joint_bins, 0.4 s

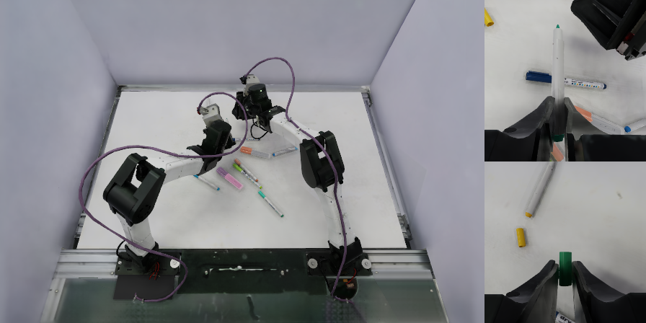R joints 28 137 111 -4 -7 15, 559 29 98, 70 52 -49, 42 -86 -30, 11. L joints -36 104 60 14 -25 -40, 434 62 108, 89 -11 -45, 9 -91 40, 11. Camera -164 13 954, 50 -1 -87, 0 -100 1

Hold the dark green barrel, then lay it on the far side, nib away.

133 137 140 118 142 96 0 135 138 150 105 120 171 0
